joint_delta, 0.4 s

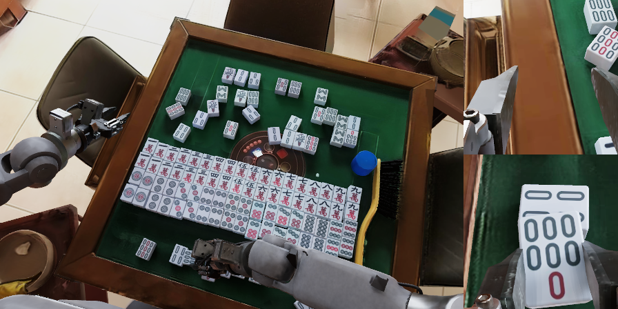R joints 43 32 -103 134 58 -21 -16, 232 -4 30, -6 63 -78, 99 10 0, 34. L joints -21 -8 66 -121 -96 18 -29, 549 300 131, 81 -14 -57, -17 -99 0, 44. Camera 148 -132 992, 38 10 -92, 26 -96 0

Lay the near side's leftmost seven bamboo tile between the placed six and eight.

R522483509497518489483488 L500500500500500500500501
